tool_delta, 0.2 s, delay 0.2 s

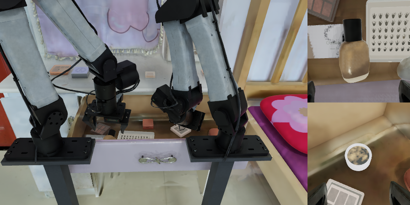R 151 497 653, 37 62 69, 88 -1 -47, 68. L -134 456 541, -5 99 14, 100 6 -6, 88. Camera 413, 1 55 84, 100 -3 0

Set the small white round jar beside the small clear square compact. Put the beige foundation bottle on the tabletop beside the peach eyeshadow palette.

R500498510501500500501 L501501509499497499488
